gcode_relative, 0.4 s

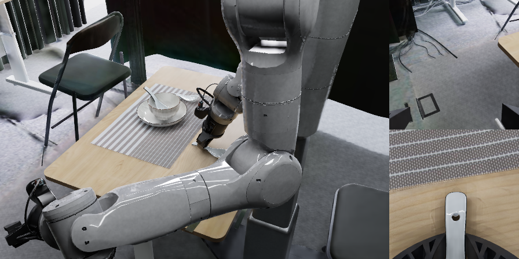R 264 -174 15, 40 -7 -91, -17 -98 0, 15. L 368 414 228, 76 -30 -57, -38 -92 -3, 80. Camera -146 775 843, 34 -73 -59, -91 -42 0

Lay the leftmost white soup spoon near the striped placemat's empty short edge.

T1 G91 G1 X-0.6 Y-0.1 Z11.6 A0.0 B0.0 C0.1 S0.0
